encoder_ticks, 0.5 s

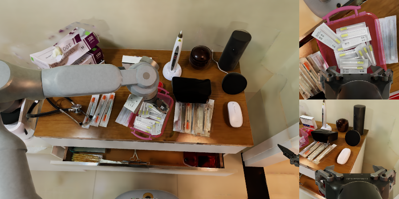R joints -144 48 110 121 55 -32 -49, 294 -463 165, 73 31 -60, 37 -93 -3, 102. L joints 148 63 -102 -101 23 -40 56, 446 -22 49, 12 -16 -98, 54 84 -7, 93. Camera 91 -9 852, 44 1 -90, 3 -100 0
413,2592,3300,3425,2668,1684,1489,102,3737,2769,885,893,2309,1593,2690,93

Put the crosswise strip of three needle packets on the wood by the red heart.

413,2592,3300,3425,2668,1684,1489,102,3735,2783,919,903,2336,1611,2653,92
